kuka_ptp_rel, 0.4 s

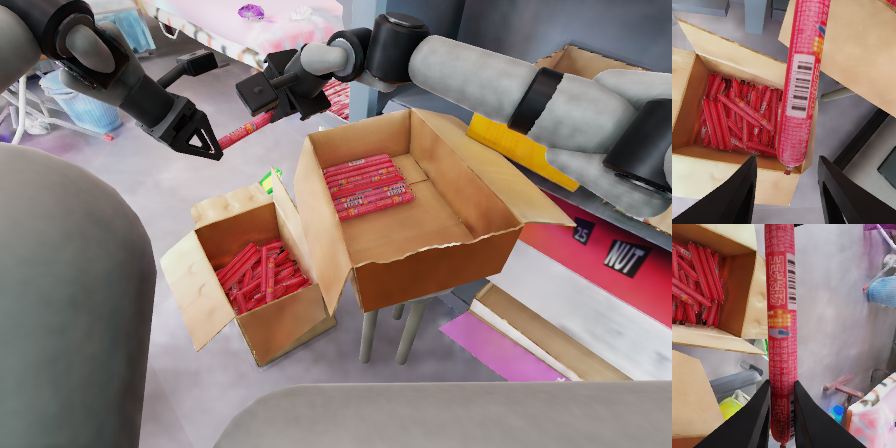R joints -61 15 -51 -90 -20 5 -56, 584 161 590, 32 60 -74, 53 53 66, 14. L joints -37 70 -13 -117 42 69 -56, 516 257 564, 23 -47 -85, -70 -69 20, 39. Torso joints 127. Base. Camera 64 58 864, 69 0 -72, -1 -100 0

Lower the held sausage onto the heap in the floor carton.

R: PTP_REL {A1 0.00, A2 0.00, A3 0.00, A4 0.00, A5 -0.03, A6 -0.08, A7 0.11}
R: GRIP(6.9)
L: PTP_REL {A1 -8.43, A2 -1.55, A3 -6.03, A4 4.17, A5 -8.83, A6 -1.63, A7 -10.75}
L: GRIP(40.5)
